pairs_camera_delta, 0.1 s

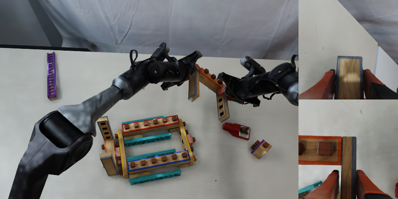R 247 -18 778, -42 16 89, 80 52 29, 15. L 139 -91 758, 66 -10 74, 57 -57 -59, 31. Camera 758, 0 -55 -83

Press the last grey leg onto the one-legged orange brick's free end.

R: position x=+0 y=+2 z=-1 rotation rx=+0.1 ry=-0.1 rz=-0.3 grip=-15 | L: position x=+0 y=+0 z=+0 rotation rx=-0.2 ry=+0.0 rz=+0.2 grip=-31
